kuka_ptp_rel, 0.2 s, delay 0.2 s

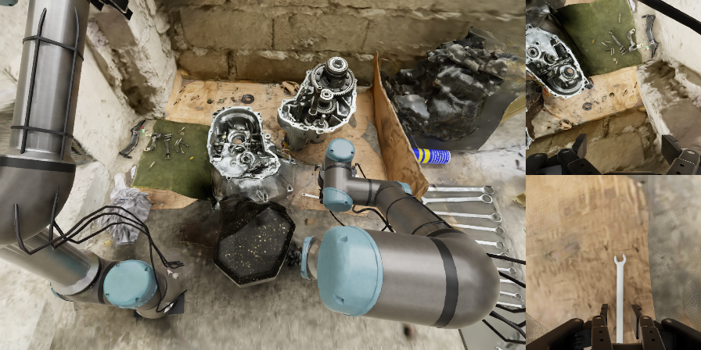R joints 78 -105 151 -137 -90 -84, 285 -255 19, 0 0 -100, -95 32 0, 31. L joints 79 -83 57 -88 -98 17, 610 311 550, 37 -21 -91, 50 87 0, 88. Camera -135 -19 986, 48 -2 -88, -7 -100 -2

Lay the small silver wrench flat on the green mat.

R: PTP_REL {A1 -0.06, A2 -0.35, A3 -0.02, A4 0.34, A5 0.00, A6 -0.09}
R: GRIP(27.3)
